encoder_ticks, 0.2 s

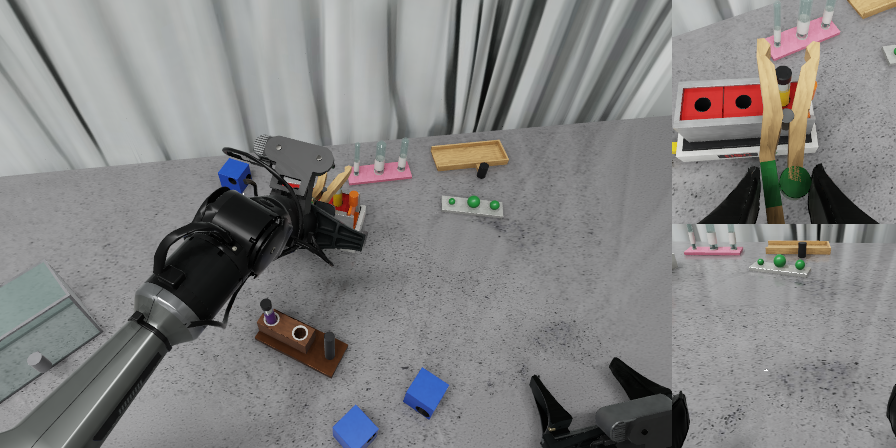R joints 2 -1 3 0 18 -3, 179 -283 55, 97 6 -25, 7 -100 3, 100. L joints -39 97 -90 9 44 -17, 400 27 167, 67 -33 -67, -45 -89 0, 25. Camera 8 50 657, 60 -8 -80, -14 -99 0
2072,2036,2080,2046,2255,2019,100,1607,3154,1019,2155,2549,1855,25

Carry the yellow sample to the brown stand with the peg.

2072,2036,2080,2046,2256,2019,100,1612,3168,1038,2153,2512,1853,15
